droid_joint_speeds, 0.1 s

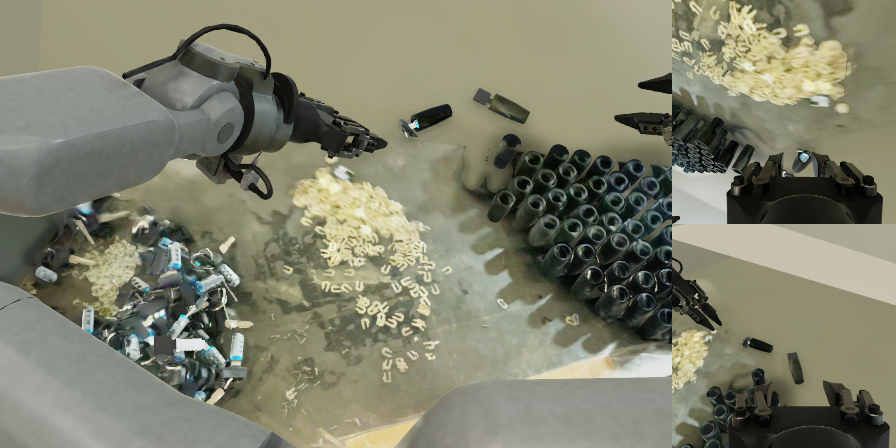R joints 44 3 -89 118 72 -26 -19, 474 -195 155, 49 59 -64, 76 -65 -1, 60. L joints 141 34 -77 -100 85 -10 -18, 487 95 58, 25 -71 -66, 73 59 -34, 34. Camera -2 219 839, 43 -9 -90, -4 -100 7

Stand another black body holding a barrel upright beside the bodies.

[0.00, 0.00, 0.00, 0.00, 0.00, 0.00, 0.00, 0.32, 0.18, 0.41, -0.04, 0.47, 0.41, 0.44, -0.26, 0.61]
